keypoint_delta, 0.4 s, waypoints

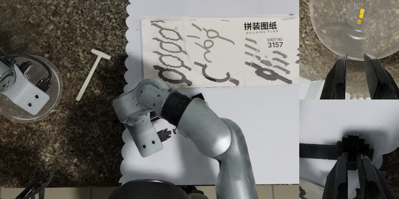R -21 848 154, 10 100 2, -92 10 -38, 10. L -285 760 231, -12 96 25, -64 12 -75, 21. Camera 867, 0 97 23, 100 0 0

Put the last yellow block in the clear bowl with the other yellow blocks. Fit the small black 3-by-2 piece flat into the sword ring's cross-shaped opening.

R500500499514498507486502496 L500500500497501496502500503
